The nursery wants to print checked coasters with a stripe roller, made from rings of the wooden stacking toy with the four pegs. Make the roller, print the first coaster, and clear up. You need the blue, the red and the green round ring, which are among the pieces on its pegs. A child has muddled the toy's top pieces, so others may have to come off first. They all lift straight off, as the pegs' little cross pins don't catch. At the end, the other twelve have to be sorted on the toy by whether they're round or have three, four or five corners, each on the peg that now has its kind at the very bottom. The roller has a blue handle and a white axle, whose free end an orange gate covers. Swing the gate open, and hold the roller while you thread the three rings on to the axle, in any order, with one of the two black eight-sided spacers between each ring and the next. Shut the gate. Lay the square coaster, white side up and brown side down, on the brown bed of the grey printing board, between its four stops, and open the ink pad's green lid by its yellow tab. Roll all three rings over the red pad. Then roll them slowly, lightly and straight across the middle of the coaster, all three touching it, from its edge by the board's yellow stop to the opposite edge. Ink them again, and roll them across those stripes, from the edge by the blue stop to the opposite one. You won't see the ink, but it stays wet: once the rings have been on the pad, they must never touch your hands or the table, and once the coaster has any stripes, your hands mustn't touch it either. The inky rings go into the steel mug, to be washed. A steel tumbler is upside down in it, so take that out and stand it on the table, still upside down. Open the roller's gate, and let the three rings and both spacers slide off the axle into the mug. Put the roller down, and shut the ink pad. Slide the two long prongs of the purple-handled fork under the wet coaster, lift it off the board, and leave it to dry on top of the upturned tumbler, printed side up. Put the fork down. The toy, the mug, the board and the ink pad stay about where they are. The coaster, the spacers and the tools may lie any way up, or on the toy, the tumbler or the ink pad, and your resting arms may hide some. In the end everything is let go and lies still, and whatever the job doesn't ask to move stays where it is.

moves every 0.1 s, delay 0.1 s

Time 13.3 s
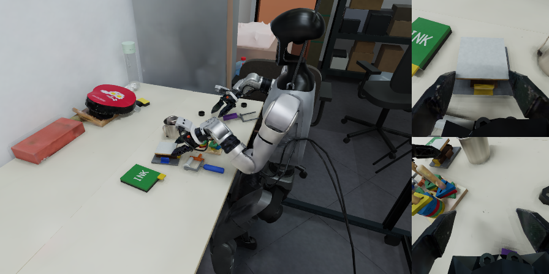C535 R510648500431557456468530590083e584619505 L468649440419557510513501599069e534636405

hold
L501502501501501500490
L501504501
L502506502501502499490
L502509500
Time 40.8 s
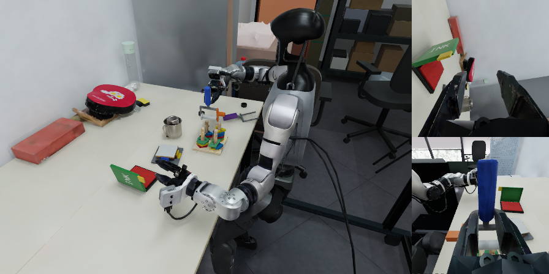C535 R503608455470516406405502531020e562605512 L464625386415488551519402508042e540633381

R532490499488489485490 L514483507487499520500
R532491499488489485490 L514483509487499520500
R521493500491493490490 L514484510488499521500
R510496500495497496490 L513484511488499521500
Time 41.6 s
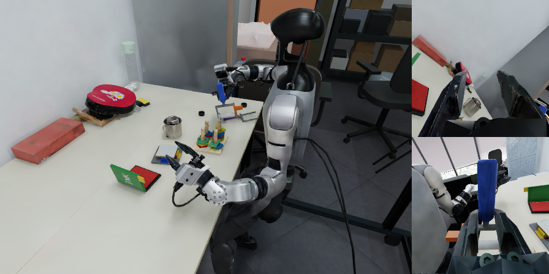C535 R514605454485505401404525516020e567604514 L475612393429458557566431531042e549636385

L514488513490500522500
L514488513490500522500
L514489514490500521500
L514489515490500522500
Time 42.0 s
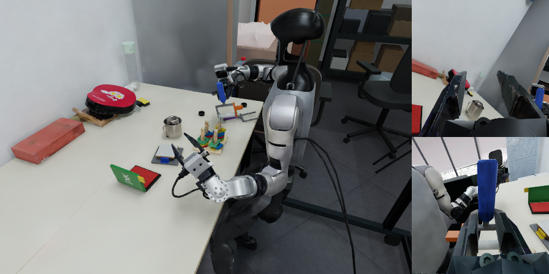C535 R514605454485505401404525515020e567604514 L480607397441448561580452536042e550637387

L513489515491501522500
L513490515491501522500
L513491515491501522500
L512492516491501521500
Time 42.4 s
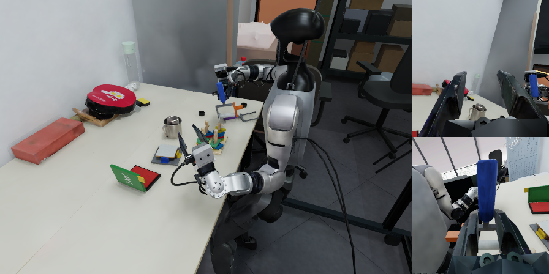C535 R514605454485505401404525515020e567604514 L485602402458440568590479538042e549638389

L512493516491502521500e494499498
L512493516491502521500e493498496
L512494517492503522500
L512493516493503522500
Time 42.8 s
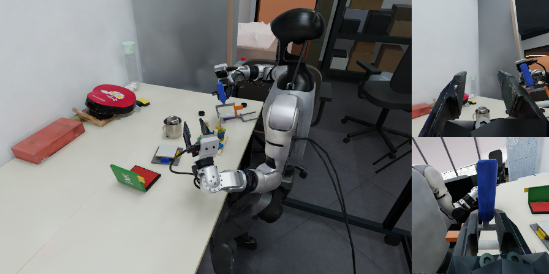C535 R514605455485505401404525516020e567604514 L491597408480437575593512535042e546637389

L506497511494501513500e495497493
L505499510494501511500e497496489
L506498510495501512500
L506497510496501513500
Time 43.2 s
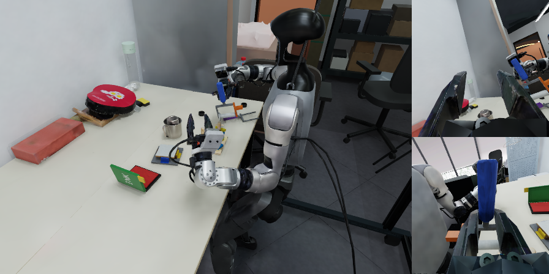C535 R514605455485505401404525516020e567604514 L494595412491440580590529531042e543636388

L503498507496501508500
L502500507496501506500e497495489
L502500507496501507500e497494486
L503499507497501508500
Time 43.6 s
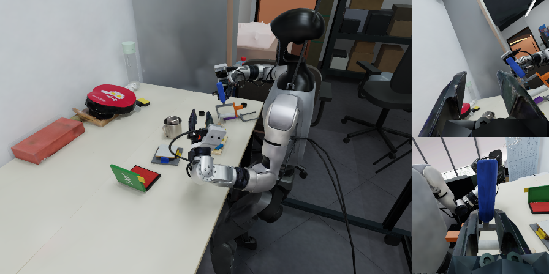C535 R514605455485505401404525516020e567604514 L496594414500444583587541528042e541636386

L503498506497500508500
L503498506497500508500
L501500505497500506500
L499501504498500503500e498496493
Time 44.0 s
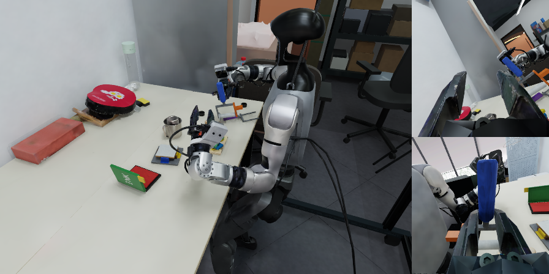C535 R514605455485505401404525516020e567604514 L498592416508446584583550525042e540634384

L498503502e500496492
L498502500
L498501500
L497502500
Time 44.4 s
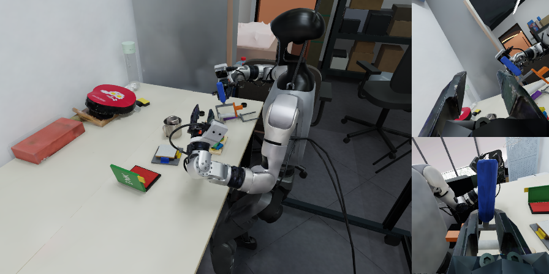C535 R514605455485505401404525516020e567604514 L498593417509447584582552524042e539634383

L498502500
L499502500
hold
hold
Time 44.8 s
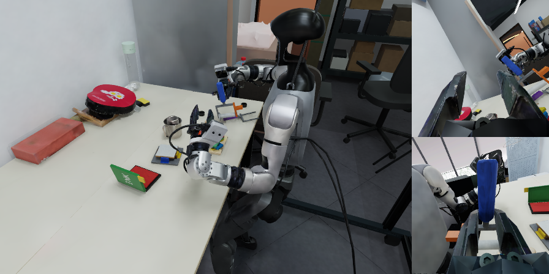C535 R514605455485505401404525516020e567604514 L498593417508446584582551525042e539634383

L504498506496501508500
L508495511494503515500
L511493515492504521500
L512494515491504521500e482488492
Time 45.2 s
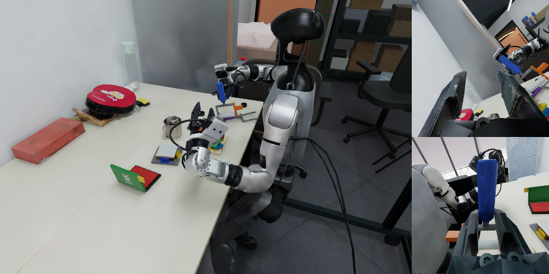C535 R514605455485505401404525516020e567604514 L500591420518453587574564520042e536632382

L511495515491505521500e482486488
L511495515492505521500
L511493515494506521500
L510495514492505521500
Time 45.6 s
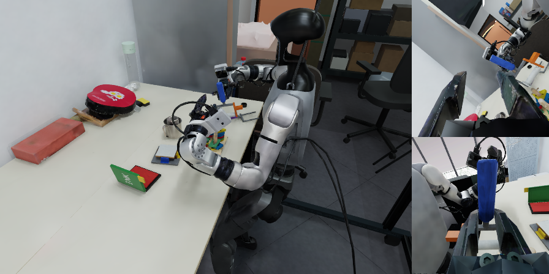C535 R514605455485505401404525516020e567604514 L504589425533470589556583508042e529627380

L510497515490505521500e481481493
L509497514490505521500e481479492
L508497514491505520500
L507496514492504520500
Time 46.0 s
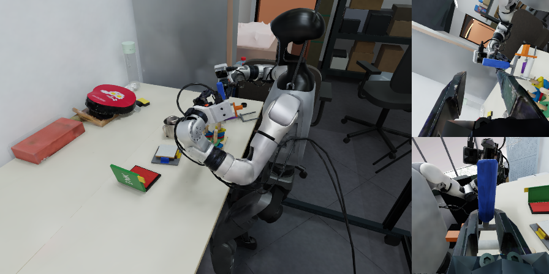C535 R514605455485505401404525516020e567604514 L508588431543492590532595493042e522621379

L507497514491504520500
L507498514490504520500
L507498513489505520500
L507499513489505520500e484472499
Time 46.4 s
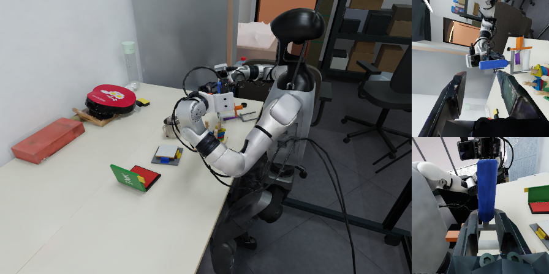C535 R514605455485505401404525516020e567604514 L510587435547511588510598482042e516615380

L505499513490505520500
L504499513490504519500
L503499512489504519500
L502500511488503519500
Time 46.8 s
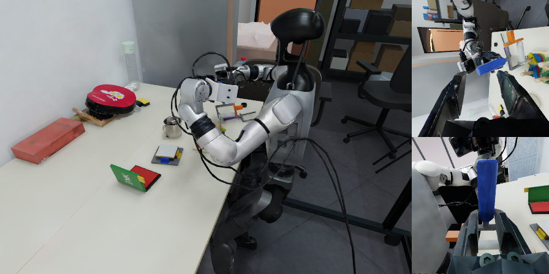C535 R514605455485505401404525516020e567604514 L513587440546538580480592467042e510604381

L502500512489503519500
L501501512489503518500
L501501511488503518500
L500501511488503518500
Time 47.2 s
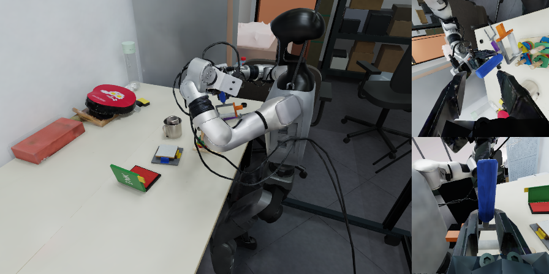C535 R514605455485505401404525516020e567604514 L514588444539557572459581458042e507595383

L499502511487503518500
L499502510487503518500
L497502510487502517500
L497502510488501517500
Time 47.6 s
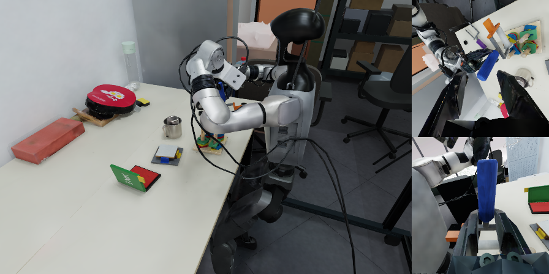C535 R514605455485505401404525516020e567604514 L515589448526576559439560449042e505583387

L497501507492500510500
L497501506493500509500
L497500507492501511500
L497498508493501512500
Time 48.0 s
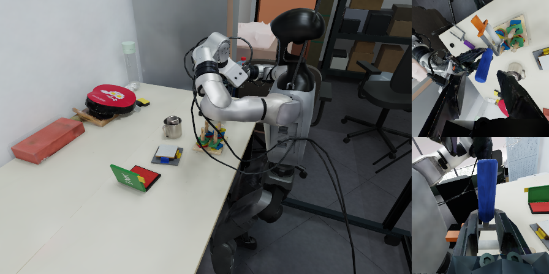C535 R514605455485505401404525516020e567604514 L515591450514586548429543444042e506575391

L496500507492501511500
L496500508492501512500
L496499507493501511500
L497498505496499506500
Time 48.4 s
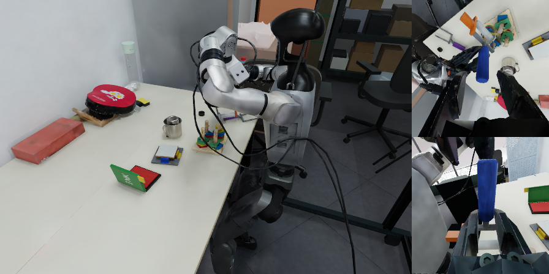C535 R514605455485505401404525516020e567604514 L515592452501593538422525442042e507569395

L498496503
L499494503
L499493504
L500492504503500501500
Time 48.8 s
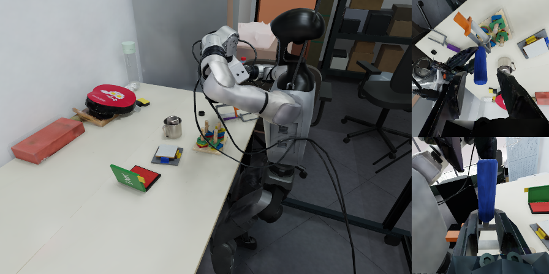C535 R514605455485505401404525516020e567604514 L514593452498594534422520441042e508567396

L500492504503500501500
L500494503
L500496502
L500497501
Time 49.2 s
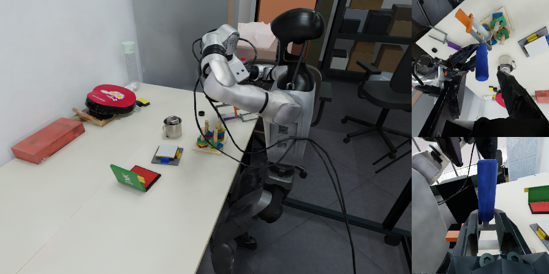C535 R514605455485505401404525516020e567604514 L514592452498594535422520441042e508566397

hold
hold
hold
hold
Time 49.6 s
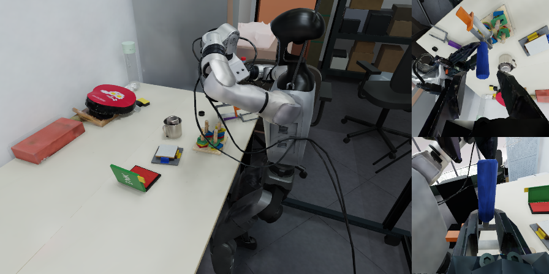C535 R514605455485505401404525516020e567604514 L514591453497593536422521441042e508566397

L501508502
L501514504
L500515504
L500513503e502497497
L500512503501500500500e504494496
